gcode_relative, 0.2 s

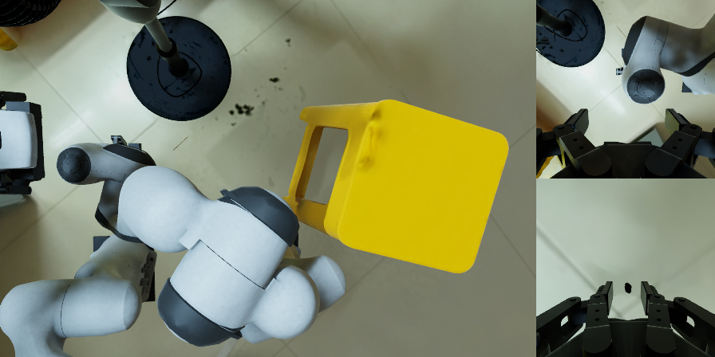R 288 204 19, 1 -1 -100, -100 0 -1, 32. L 323 217 452, -2 0 -100, -100 -1 2, 85. Camera 318 -89 1033, -8 -12 -99, 1 -99 12

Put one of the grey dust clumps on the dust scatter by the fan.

T1 G91 G1 X0.0 Y0.1 Z4.8 A0.0 B0.0 C0.0 S32.2
T2 G91 G1 X-1.1 Y0.0 Z-1.0 A0.0 B-0.2 C0.0 S84.9
